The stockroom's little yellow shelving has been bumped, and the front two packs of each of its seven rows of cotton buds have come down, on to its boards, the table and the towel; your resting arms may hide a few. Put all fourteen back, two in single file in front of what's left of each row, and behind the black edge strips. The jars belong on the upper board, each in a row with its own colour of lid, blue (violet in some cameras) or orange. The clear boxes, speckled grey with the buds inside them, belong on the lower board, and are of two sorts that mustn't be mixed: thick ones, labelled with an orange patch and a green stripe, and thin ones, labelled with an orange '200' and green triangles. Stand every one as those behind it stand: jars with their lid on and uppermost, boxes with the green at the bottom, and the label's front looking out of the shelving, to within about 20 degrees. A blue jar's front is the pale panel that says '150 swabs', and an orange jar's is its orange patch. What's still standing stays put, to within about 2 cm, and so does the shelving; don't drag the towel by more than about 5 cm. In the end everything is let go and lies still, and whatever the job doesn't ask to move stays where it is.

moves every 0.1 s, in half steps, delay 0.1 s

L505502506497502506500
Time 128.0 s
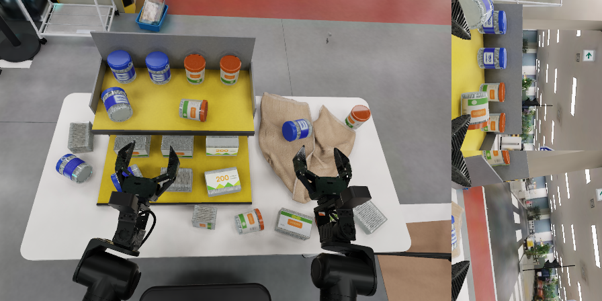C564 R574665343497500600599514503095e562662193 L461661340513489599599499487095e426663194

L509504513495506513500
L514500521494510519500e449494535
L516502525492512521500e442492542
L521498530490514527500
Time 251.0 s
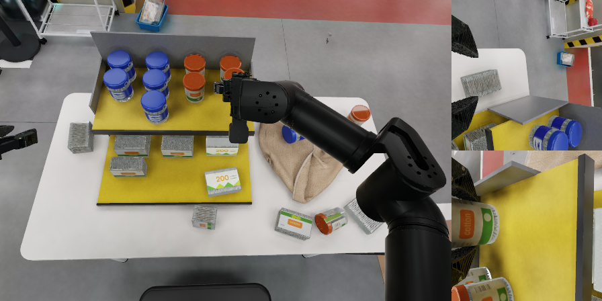C564 R514668389499571570400500498060e574606286 L378660340508569572599500489055e368578217

R498494502
R498494502
R498496502
R498496502
hold
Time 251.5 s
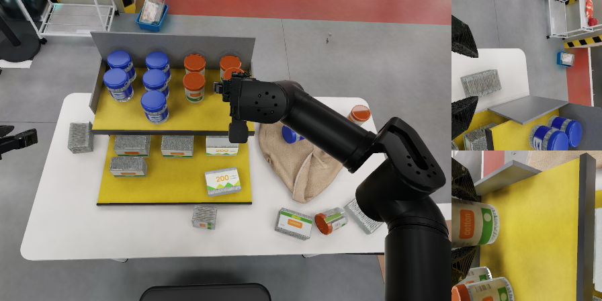C564 R514667389499571570400500498060e574606286 L378660340508569572599500489055e368578217

hold
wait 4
R494514501500498500490
R488526501502496500490
R490530497
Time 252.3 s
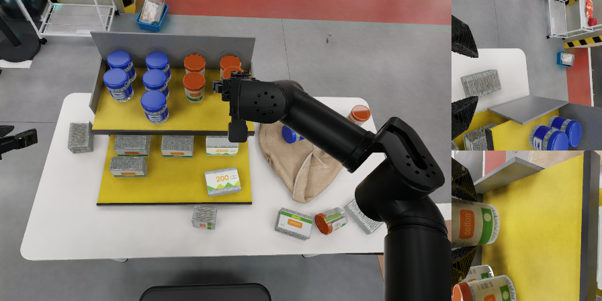C564 R512668390497570572400500496060e573606286 L378660340508569572599500489055e368578217

R496530498
R498522504
R500522504500498500490
R500520502
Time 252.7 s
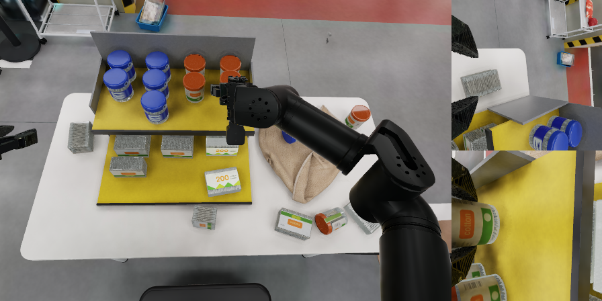C564 R511672391497570572400500495060e572608286 L378660340508569572599500489055e368578217

R504522502
R502520502
R502516500
R502510500500500500516
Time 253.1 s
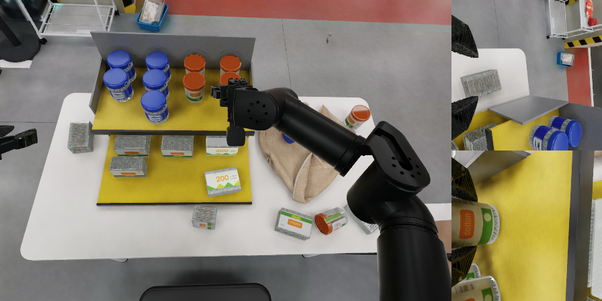C564 R511674392496570572400500495060e571609286 L378660340508569572599500489055e368578217

R502508500500502500516
R502508498498502500514
R502508496498500498507
R502506496
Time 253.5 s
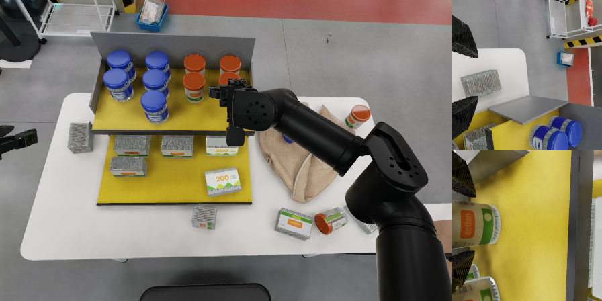C564 R511675392496570572400500495075e571609286 L378660340508569572599500489055e368578217

R502506498
R502504498
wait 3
R501486484
R501470468
R502448456500500504500
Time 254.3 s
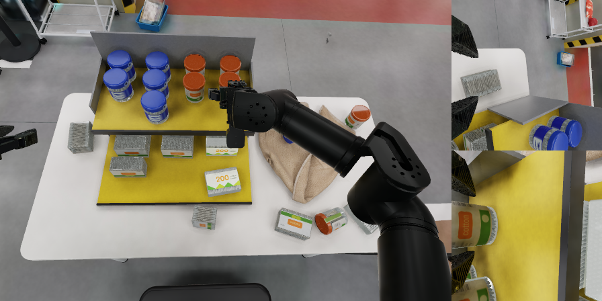C564 R512673388497570571400501495075e574608285 L378660340508569572599500489055e368578217

R507436449501502508500
R521434464498510520500
R534440479497516530500
R553462503497522534500
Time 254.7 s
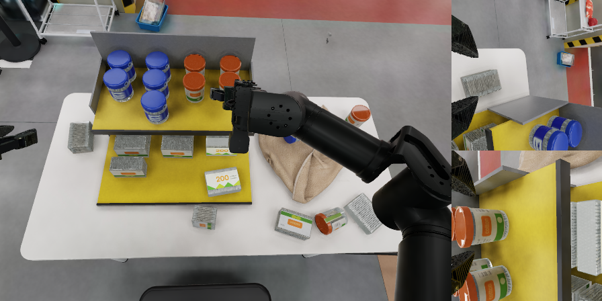C564 R515661380493571570401488501075e584608281 L378660340508569572599500489055e368578217

R556484517495522535500
R561502527495522535500
R563506532495524535500
R569514534495526535505
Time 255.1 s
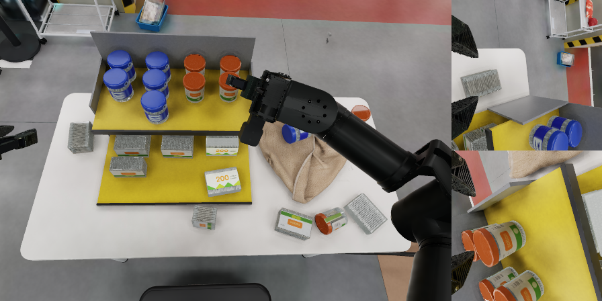C564 R524660384486571570407467514075e592610277 L378660340508569572599500489055e368578217

R566514536497524534505
R567518534497524532506
R569520534497526532500
R569522532497526532500
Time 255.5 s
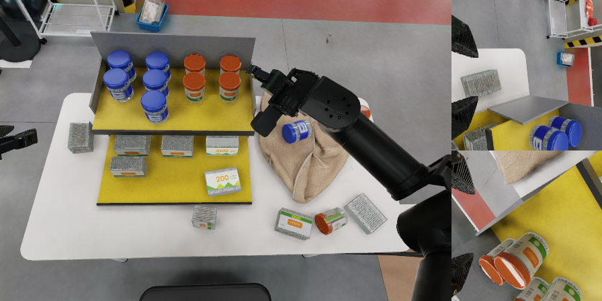C564 R537663391480568571423444531081e596614273 L378660340508569572599500489055e368578217

R569524530497526532500
R569522530499526532500e504530482
R569522528499526532500e503530484
R564524524499528534500
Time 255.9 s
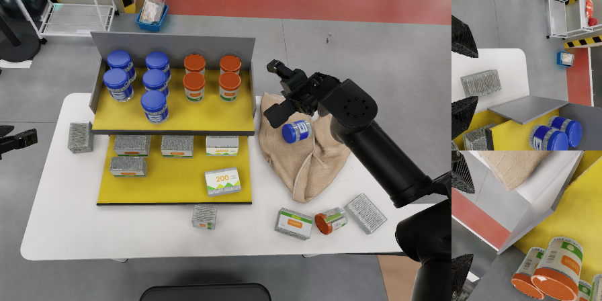C564 R550667397477564574445429544081e597618270 L378660340508569572599500489055e368578217

R562524522499526534500
R560524519499526532500
R564522518501528530500
R560522515501526532505
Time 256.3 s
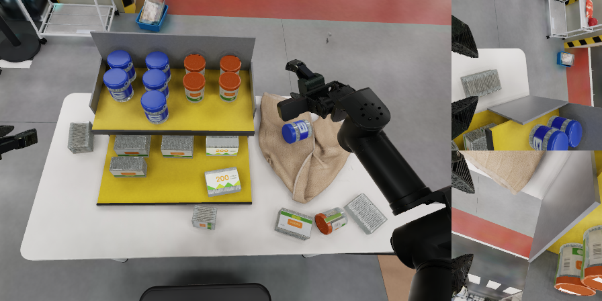C564 R562671402477558578471419551081e597623267 L378660340508569572599500489055e368578217

R559524513501526532505
R563522510501528530505
R559522509501528532500
R559522507501528532500
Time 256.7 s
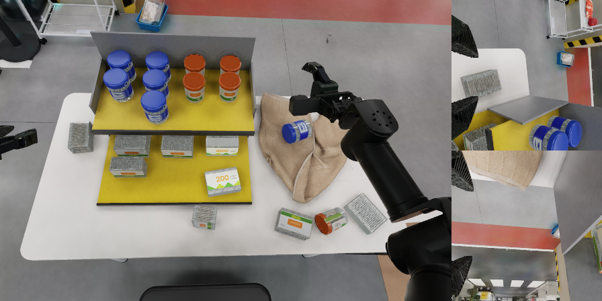C564 R573675404479552583500415553086e597627265 L378660340508569572599500489055e368578217

R559522505501528530500
R556520501501528530500
R556520499503528530500
R556520497503530530500
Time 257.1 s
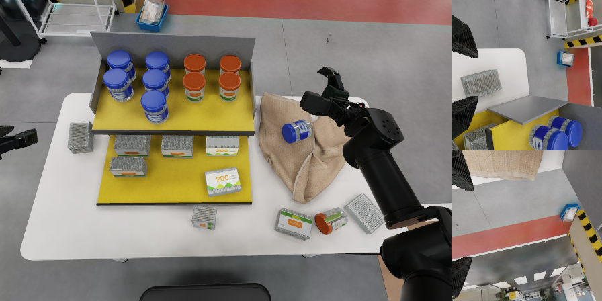C564 R582678405484547587525417550087e596630263 L378660340508569572599500489055e368578217

R556522495501530530500
R552520493501528530500
R553520491503528530500
R553520487503530530500
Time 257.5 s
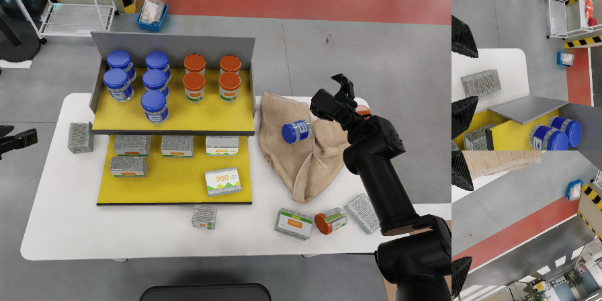C564 R594681404493543590555426539087e595634260 L378660340508569572599500489055e368578217

R551520485501530528500
R545516484503528528500
R545514484505528530500
R546518480503530530500
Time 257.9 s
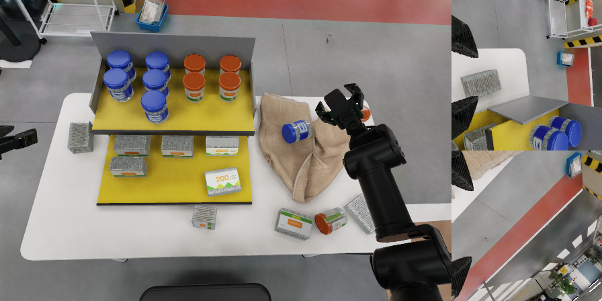C564 R603684401502541591573437527087e594638258 L378660340508569572599500489055e368578217

R544516478503530528500
R540512478503530528500
R542514474503530530500
R542512472503530530500
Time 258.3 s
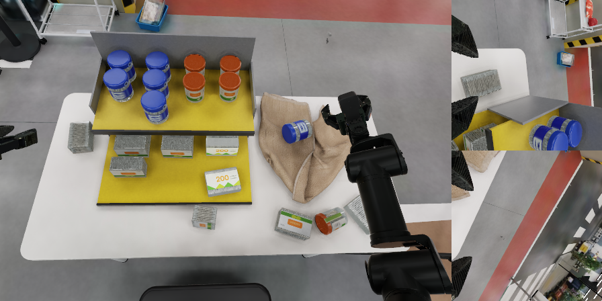C564 R613688396514541590590456506087e592642254 L378660340508569572599500489055e368578217

R541514470503530528500
R539512470503530528500
R539514468503530528500
R539512468503528528500
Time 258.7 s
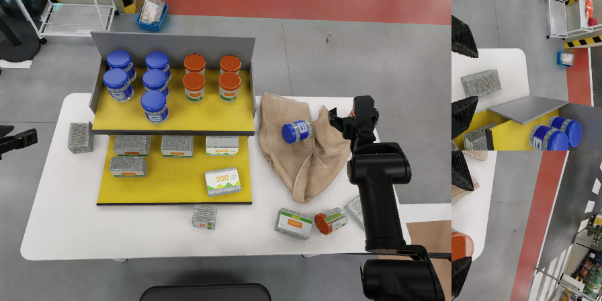C564 R621690390525543586595474485087e590645251 L378660340508569572599500489055e368578217

R535510469502526526500
R526504478502518518500e482514496
R518504482501514514500e482512498
R514506483501514514500
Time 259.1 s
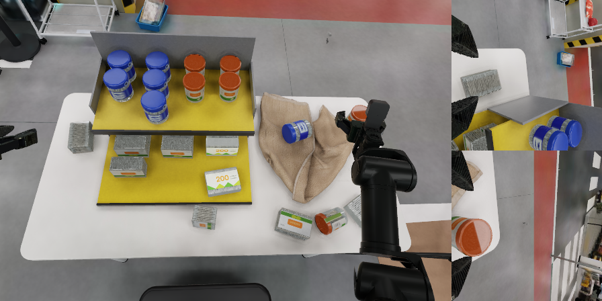C564 R626692386530546583595487473087e588648250 L378660340508569572599500489055e368578217

R516506482499514512500
R515504487501512510500
R507500493501506508500
R507502491501506506500
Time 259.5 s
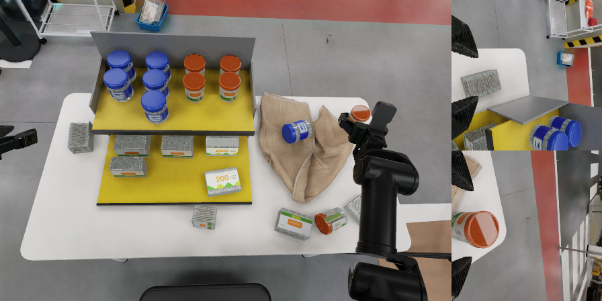C564 R629693383533549581593495465087e586649249 L378660340508569572599500489055e368578217

R511500491501508508500
R511502489501510508500
R511502489501508508500
R505502493501504506500
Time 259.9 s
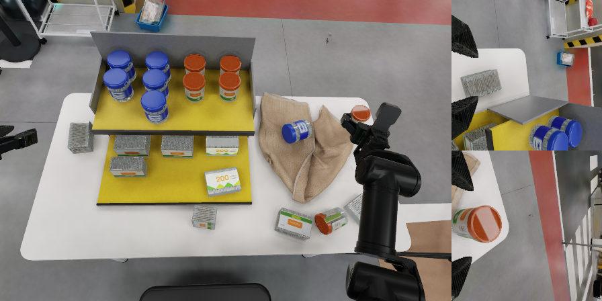C564 R631693381535550579592499460087e585650249 L378660340508569572599500489055e368578217

R504502496
hold
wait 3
R505510512
R510518525
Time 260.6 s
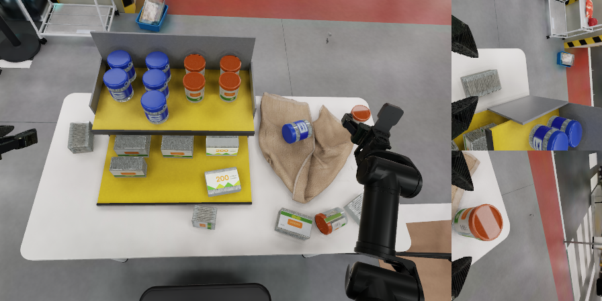C564 R631693381535550579591500459087e585649250 L378660340508569572599500489055e368578217

R511522535
R513520535
R510512523
R510510519
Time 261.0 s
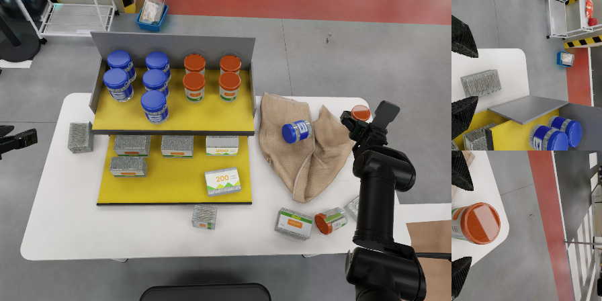C564 R633698387535550579591501459087e584644257 L378660340508569572599500489055e368578217

R512508521
R512510519
R510506517
R507506513
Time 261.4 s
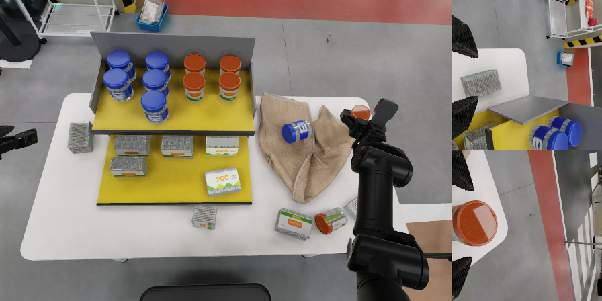C564 R635700391535550579591501459087e584640262 L378660340508569572599500489055e368578217

R507504513
R507504509
R505502510
R507504509
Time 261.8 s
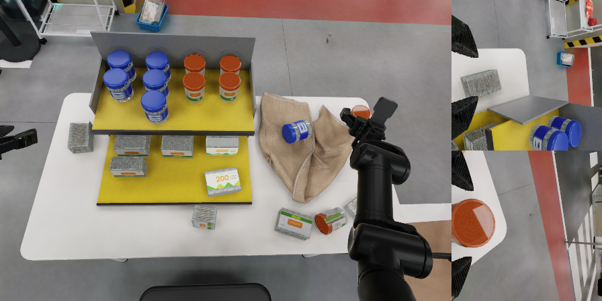C564 R636701393535550579591501459087e583636267 L378660340508569572599500489055e368578217

R505502508500500498460
R503500506500500498460
R502498504500500500460
R500500502498500500460
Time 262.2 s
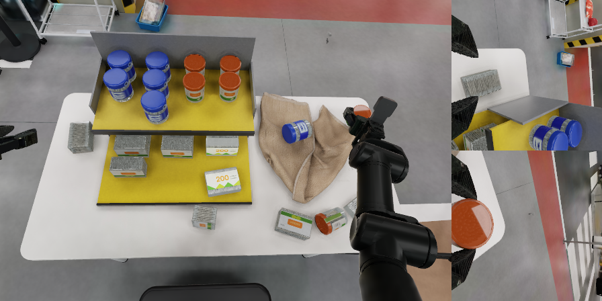C564 R637702394536550579591500459066e583632270 L378660340508569572599500489055e368578217

R500500500500500500460
R500500500500500500460
hold
hold
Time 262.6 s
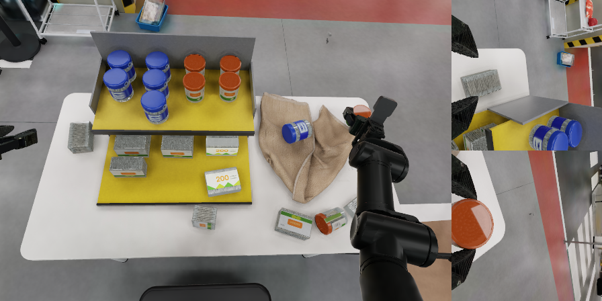C564 R637702394536550579591500459066e583631271 L378660340508569572599500489055e368578217

hold
hold
R500478500
R500456500
R486432503502494498490
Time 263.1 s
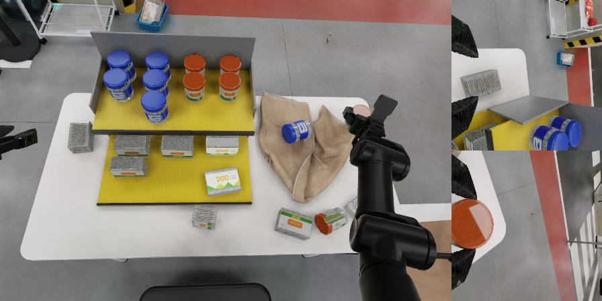C564 R636700394535551578591500459066e583633269 L378660340508569572599500489055e368578217

R470426503502490498490
R438426502504484498490
R415430498504480498490
R417446496502480500490
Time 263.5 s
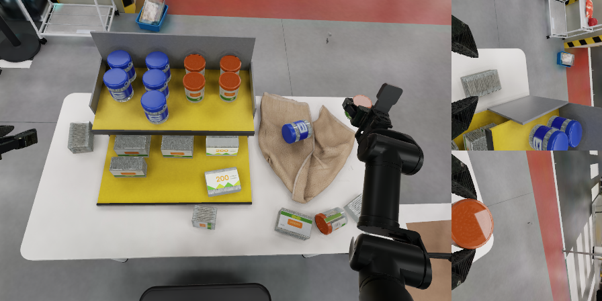C564 R627686394529551581594500466066e585641261 L378660340508569572599500489055e368578217

R425458497502482500490
R431464494502484500490
R453474496500490498490
R453474494500490498490
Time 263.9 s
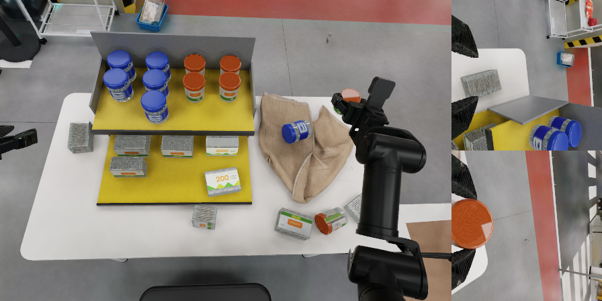C564 R613678393519550584597500477066e585645257 L378660340508569572599500489055e368578217

R441470491500486500490
R429464492502484500490
R453476494502490500490
R453476492502488500490
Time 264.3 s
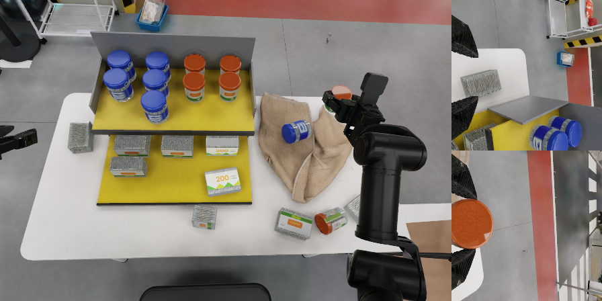C564 R601672392512550586599500486066e585646255 L378660340508569572599500489055e368578217

R441474489500486500490
R431464488502484500490
R453474492502490500490
R451478490502490500490
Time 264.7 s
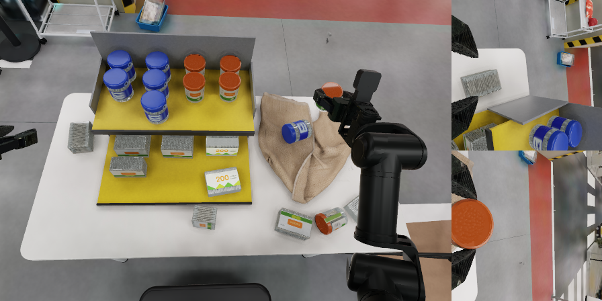C564 R590667390504549587600500495066e584647254 L378660340508569572599500489055e368578217

R441474487500486500490
R428466487502484500490
R453474492502490498490
R451476490502490500490
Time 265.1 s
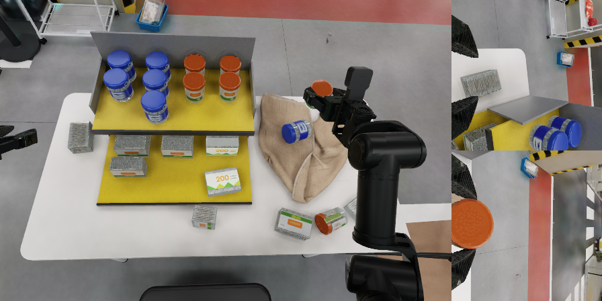C564 R580662387497549587600500503066e584647253 L378660340508569572599500489055e368578217

R440474485500488500490
R428466485502484500490
R451474490502488500490
R451474488502490500490
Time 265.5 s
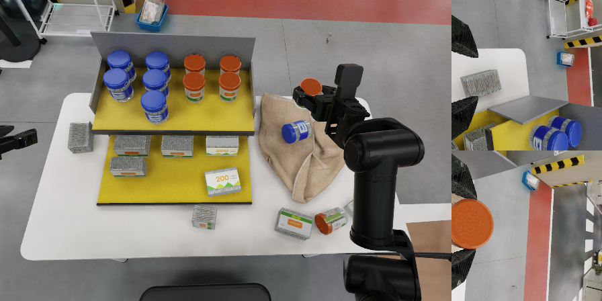C564 R570659385490549587599500511066e583648254 L378660340508569572599500489055e368578217

R440472485502488500490
R426464485502484500490
R451476488502488500490
R449474489502490500490
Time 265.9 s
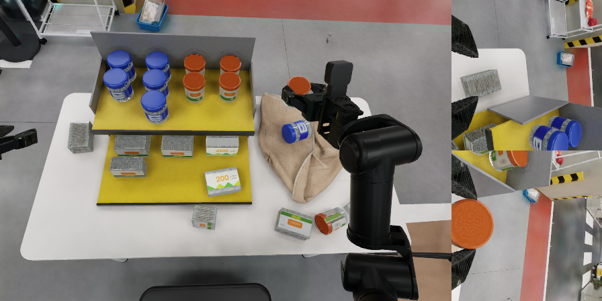C564 R559654382483549586598500519066e582647255 L378660340508569572599500489055e368578217

R438476484500488500490
R424470481502484502490e503492510
R451476488502488502490e513490505
R459482488502490498490
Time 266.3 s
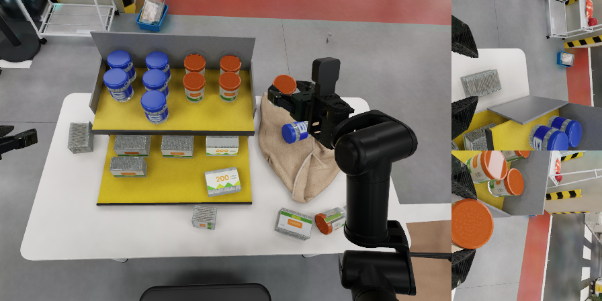C564 R547650379475549584596501528066e581647256 L378660340508569572599500489055e368578217

R444482485502488498490
R424480479502484500490
R447486487502490500490
R446490485502490500490
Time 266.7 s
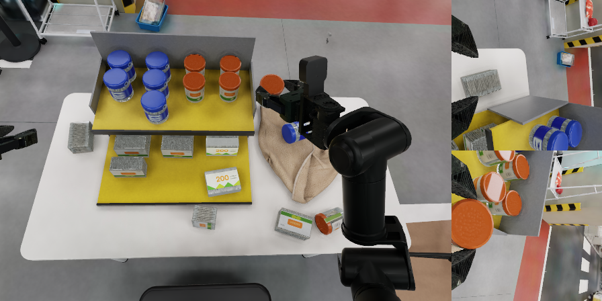C564 R535647376469548582593500536066e580646258 L378660340508569572599500489055e368578217

R436496482500488500490e505492508
R422496479500484500490e505490512
R457498490500490498490
R453502488500490498490
